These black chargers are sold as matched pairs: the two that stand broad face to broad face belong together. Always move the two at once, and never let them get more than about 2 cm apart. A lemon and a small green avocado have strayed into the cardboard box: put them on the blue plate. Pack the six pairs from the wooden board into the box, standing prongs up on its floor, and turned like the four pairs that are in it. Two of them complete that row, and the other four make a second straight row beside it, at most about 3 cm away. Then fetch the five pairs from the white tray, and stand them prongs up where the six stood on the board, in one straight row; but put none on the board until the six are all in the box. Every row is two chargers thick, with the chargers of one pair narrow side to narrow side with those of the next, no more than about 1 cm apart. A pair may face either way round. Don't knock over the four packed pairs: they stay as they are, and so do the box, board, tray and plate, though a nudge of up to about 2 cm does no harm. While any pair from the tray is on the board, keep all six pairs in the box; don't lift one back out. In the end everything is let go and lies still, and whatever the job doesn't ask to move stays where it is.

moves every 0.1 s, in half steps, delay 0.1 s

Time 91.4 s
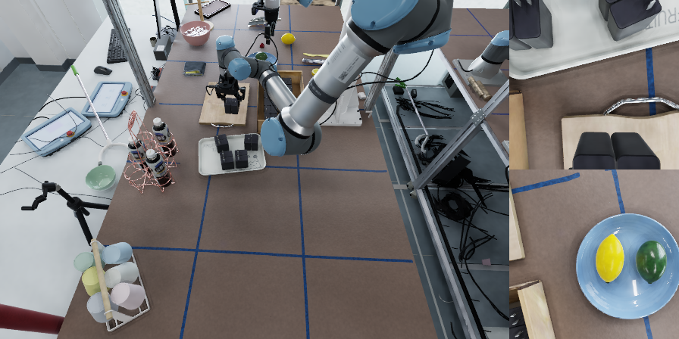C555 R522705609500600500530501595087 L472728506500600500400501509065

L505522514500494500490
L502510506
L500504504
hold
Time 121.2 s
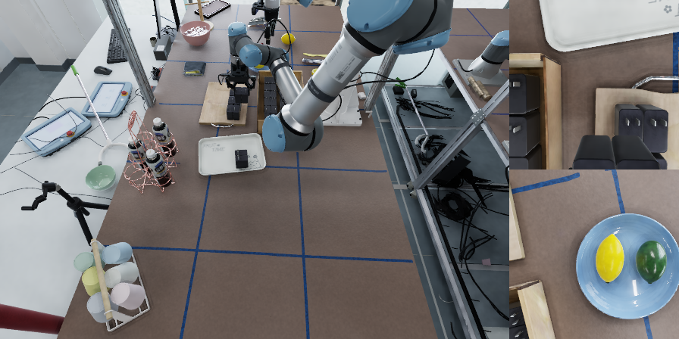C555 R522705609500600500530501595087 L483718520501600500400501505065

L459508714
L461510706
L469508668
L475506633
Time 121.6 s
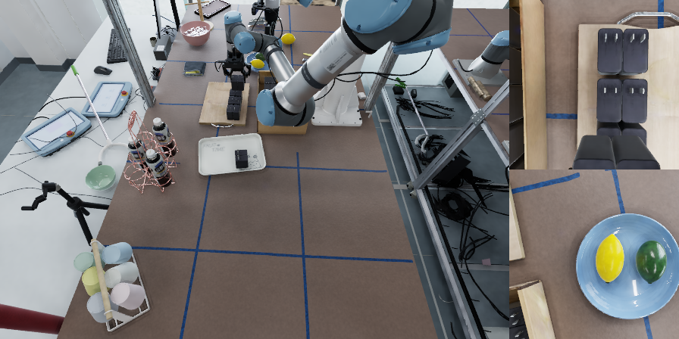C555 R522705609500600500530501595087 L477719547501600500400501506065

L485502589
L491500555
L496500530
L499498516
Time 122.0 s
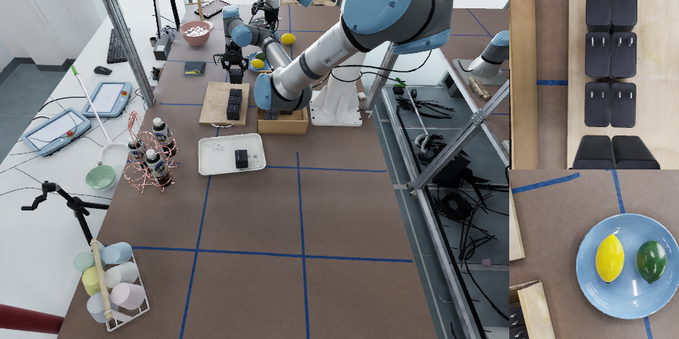C555 R522705609500600500530501595087 L475720555501600500400501506065

L500498508
hold
hold
hold
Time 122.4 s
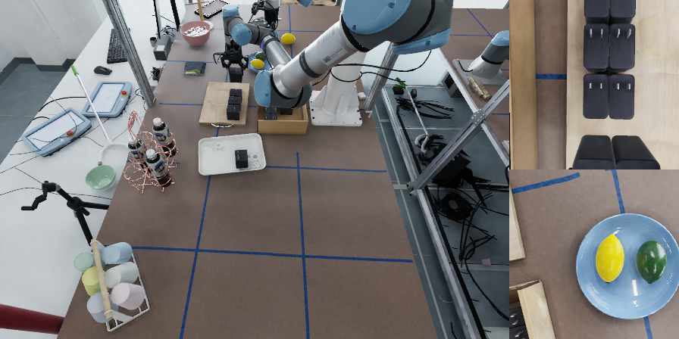C555 R522705609500600500530501595087 L475719557501600500400501506065

L500500496
L500500496
L500502494
L500504494
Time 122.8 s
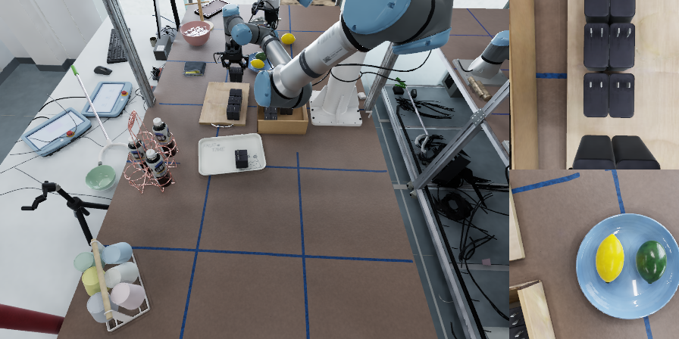C555 R522705609500600500530501595087 L476719557500600501400500506065

L500502496
hold
hold
hold
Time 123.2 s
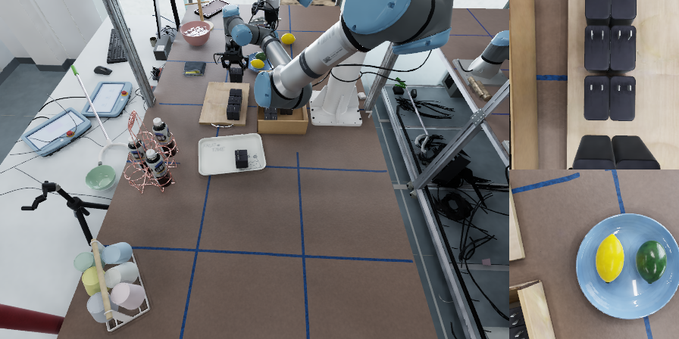C555 R522705609500600500530501595087 L476720556501600500400501506065

hold
L498532502
L498566502
L498600502
L502624500
L502618496
L503604490
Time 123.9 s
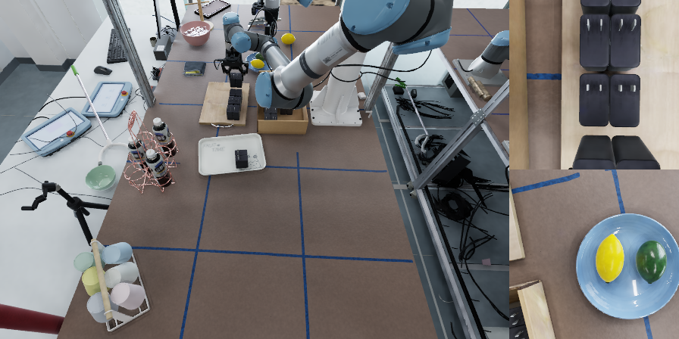C555 R522705609500600500530501595087 L475731556500600501400500506065

L504576492
L504554494
L502536496
L502522498
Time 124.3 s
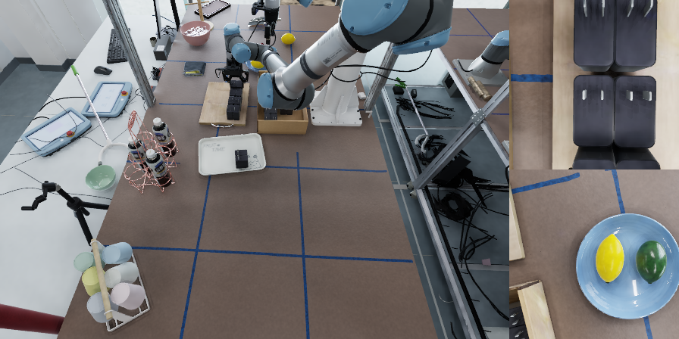C555 R522705609500600500530501595087 L475740555500600501400500506065

L502514500498500500514
L502508500498500500510
L502506500498500500510
L502504500498500500510
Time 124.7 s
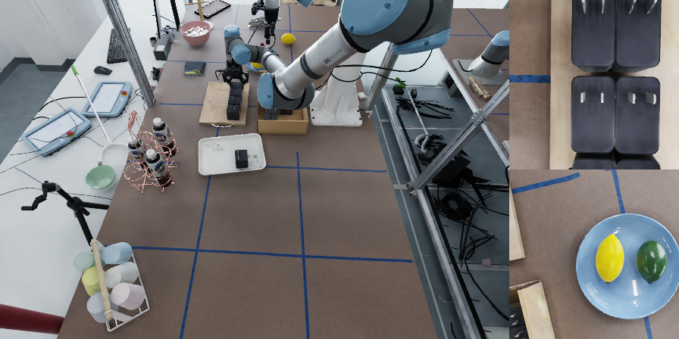C555 R522705609500600500530501595087 L475741555500600500400500506065

L504504500500502502510
L504502502
L504502502
hold
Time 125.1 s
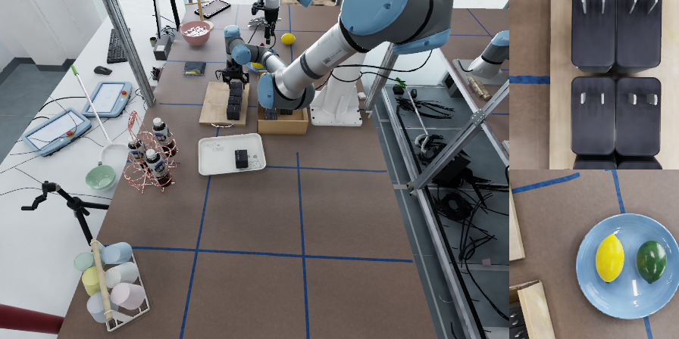C555 R522705609500600500530501595087 L475741555500600500400500507074

hold
hold
hold
hold
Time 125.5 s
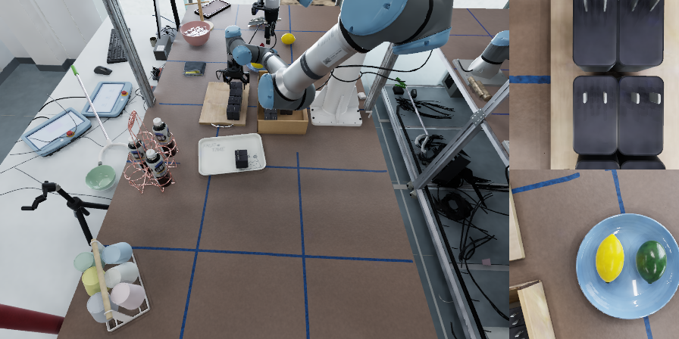C555 R522705609500600500530501595087 L476741555500600500400499507074

hold
L498476500
L498452500
L500398492
L497350482500504500500
L502352428500522500500
L508370375502540498500
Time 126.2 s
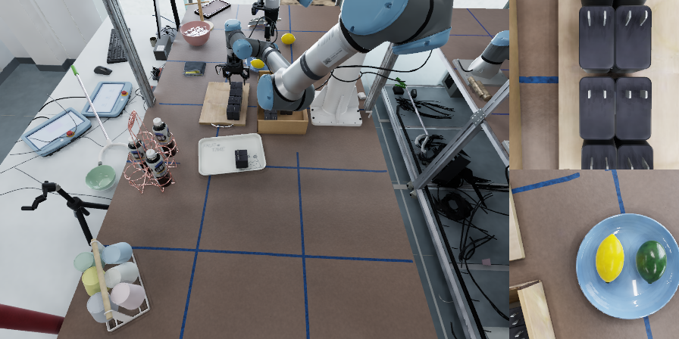C555 R522705609500600500530501595087 L476727553500600501401500510074

L513412325504558498500
L517446291506570498500
L520472271506576498500
L522488263506580498500
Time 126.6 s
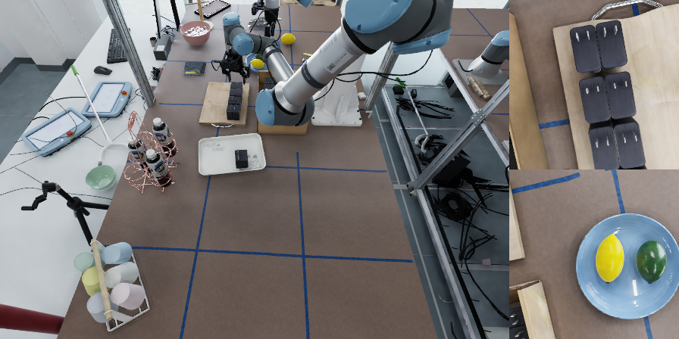C555 R522705609500600500530501595087 L478719533501600502406500533074

L523498258506580498507
L523504256506582498507
L523510256506582496507
L523512256506582496507
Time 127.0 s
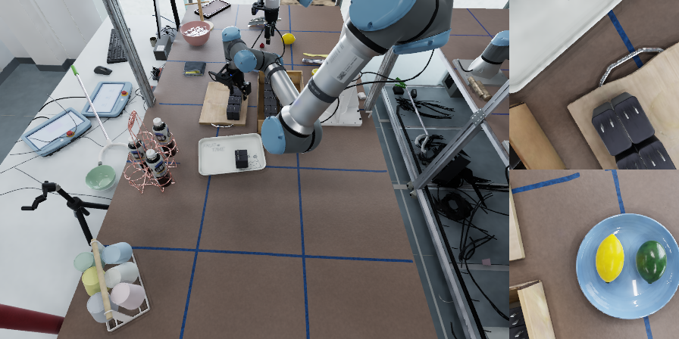C555 R522705609500600500530501595087 L481720504503600504422500563077

L523516258506582496500
L521520259506582494500
L522524261504580494500
L522526261504580494500
